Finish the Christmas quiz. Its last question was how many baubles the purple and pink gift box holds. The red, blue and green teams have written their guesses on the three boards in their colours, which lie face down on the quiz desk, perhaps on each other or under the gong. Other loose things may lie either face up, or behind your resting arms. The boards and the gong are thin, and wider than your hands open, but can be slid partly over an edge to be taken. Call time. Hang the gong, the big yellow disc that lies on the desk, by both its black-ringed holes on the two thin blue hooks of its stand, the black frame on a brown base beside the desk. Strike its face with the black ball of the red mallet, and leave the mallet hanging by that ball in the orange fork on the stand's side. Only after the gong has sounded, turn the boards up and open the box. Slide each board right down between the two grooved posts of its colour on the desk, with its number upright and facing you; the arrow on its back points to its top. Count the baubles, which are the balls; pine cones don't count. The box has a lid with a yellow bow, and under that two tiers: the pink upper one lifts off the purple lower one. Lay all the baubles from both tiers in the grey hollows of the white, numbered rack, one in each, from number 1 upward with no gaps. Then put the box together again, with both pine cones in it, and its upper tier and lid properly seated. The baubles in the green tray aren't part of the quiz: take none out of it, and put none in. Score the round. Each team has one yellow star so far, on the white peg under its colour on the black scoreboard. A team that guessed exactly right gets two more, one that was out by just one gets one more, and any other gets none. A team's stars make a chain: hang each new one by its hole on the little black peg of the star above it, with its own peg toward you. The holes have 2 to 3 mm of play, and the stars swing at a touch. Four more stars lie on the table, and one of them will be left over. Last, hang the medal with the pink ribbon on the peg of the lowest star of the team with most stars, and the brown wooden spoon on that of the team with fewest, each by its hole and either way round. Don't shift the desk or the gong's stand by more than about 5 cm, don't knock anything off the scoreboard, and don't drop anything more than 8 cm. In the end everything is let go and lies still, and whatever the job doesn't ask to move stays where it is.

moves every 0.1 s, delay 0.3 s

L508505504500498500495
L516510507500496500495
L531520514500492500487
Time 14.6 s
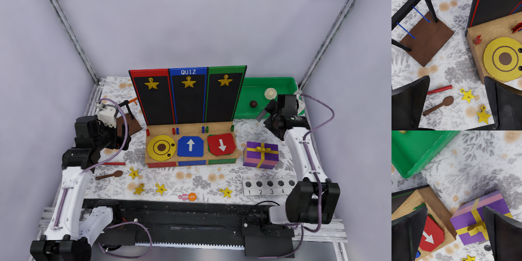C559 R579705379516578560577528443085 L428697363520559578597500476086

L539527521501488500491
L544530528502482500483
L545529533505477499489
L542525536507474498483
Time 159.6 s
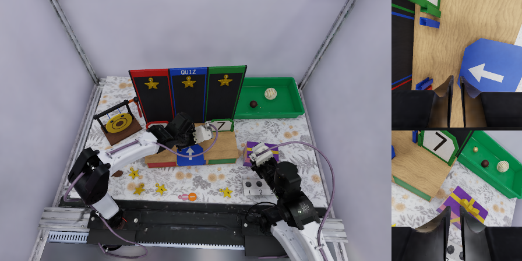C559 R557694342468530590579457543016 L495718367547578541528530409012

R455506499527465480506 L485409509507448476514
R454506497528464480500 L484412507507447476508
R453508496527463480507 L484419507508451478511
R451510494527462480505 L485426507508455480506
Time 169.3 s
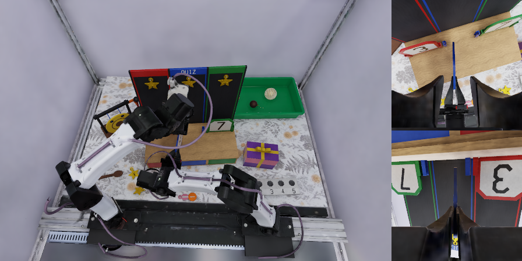C559 R484714355516552584402497521005 L487675363517569570597499478042

R506496502505501493495
R504497502504501495495
R502497501503500497495
R501497501
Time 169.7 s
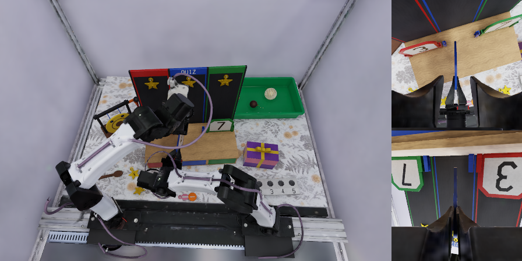C559 R486713356520548585403500522005 L487675363517569570597499478042

hold
hold
hold
hold
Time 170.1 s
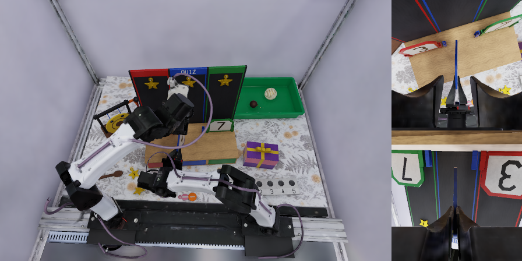C559 R486712356522545587403503523005 L487675363517569570597499478042

L500509505
L501517508
L502527513499499500491
L504527516500500498491
L504525520501500496489
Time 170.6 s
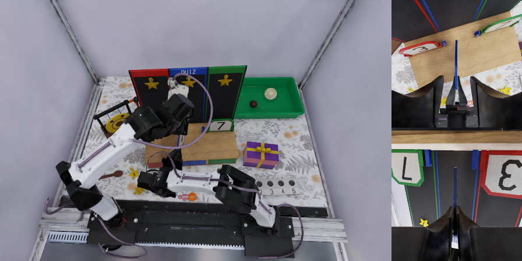C559 R486712356522545587403503523005 L487678363516570569597500478042

L504526522502500496495
L505521520502500496500
L507516518503501496500
L507511516503502497500
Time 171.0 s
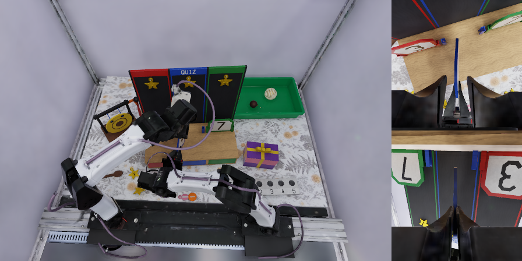C559 R486712356522545587403503522005 L487688366514572568598501479031

L505512515503502498500
L503508512
L502505510
L501501508
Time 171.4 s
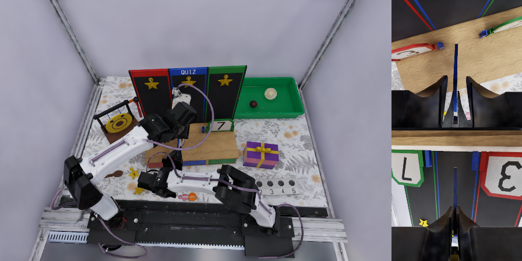C559 R486712356522545587403503522005 L489694369516571568598498480030

L501500507
L499501506
L499502505
L499501505
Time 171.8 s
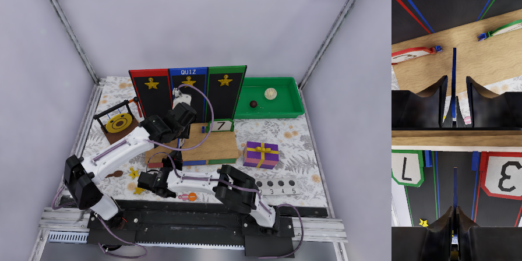C559 R486712356522545587403503522005 L490696370517570569598497479030

L500501503
hold
hold
hold
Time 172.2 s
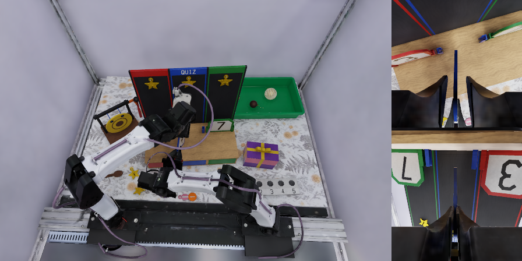C559 R486712356521545587403503522005 L489696372517570569598498479030

hold
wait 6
L499498501500499499484
L499497502500498499484
L499497502500498499475
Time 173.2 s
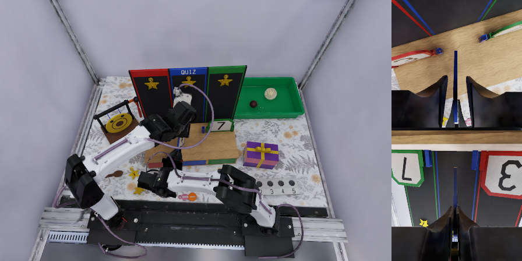C559 R486712356521545587403503522005 L489697372517570569598498478030

L499497502500499499486
L500497501500499499493
L500497501
L500497501
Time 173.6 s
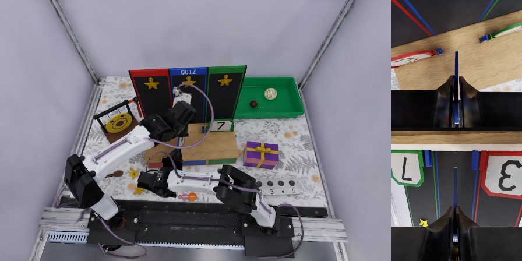C559 R486712356521545587403503522005 L489696372517570569598498478007

L500497501
L500497501
L500497501
L499498501
L499498501
L500498501
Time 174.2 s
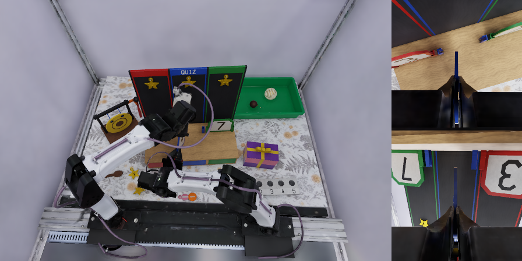C559 R486712356521545587403503522005 L489696372517571569598498478005

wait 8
R500502500500500499528
R500502500500500499528
R500501500500500500524
R500501500 L500502499
L499503498
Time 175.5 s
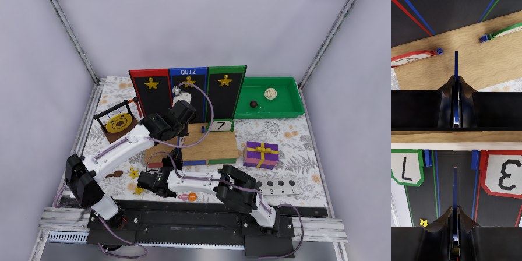C559 R486712356521545587403503522030 L489695372517570569598496480005

L499503498
L499503498
L499503498
L499503498
L499503498
L499503499
L498503499
L498502499
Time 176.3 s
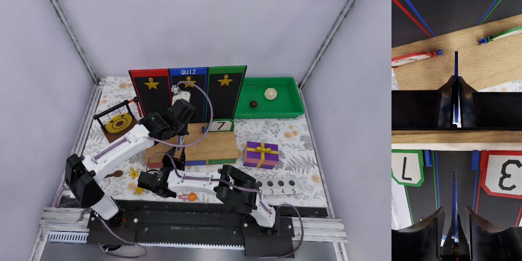C559 R487712356521545587403503522032 L489695373517570569598496480005

hold
hold
hold
L500498500
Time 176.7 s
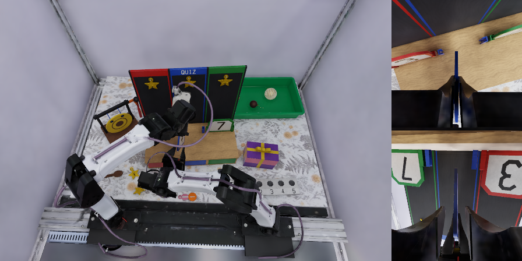C559 R487712356521545587403503522032 L489696372517570569598497480005

L500498500
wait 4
R497503489
R496506479
R499505473500502501500
R503504473500503503500
R520494481501509511500
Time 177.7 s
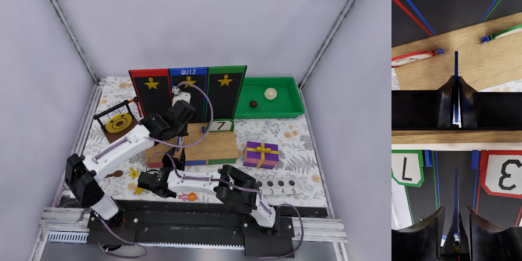C559 R486712354520545587403501522032 L489696372516571569598497480005

R535486487502513518500
R553480491503519527500
R564472491504522533500
R569468492505524539500 L502493495503506498496
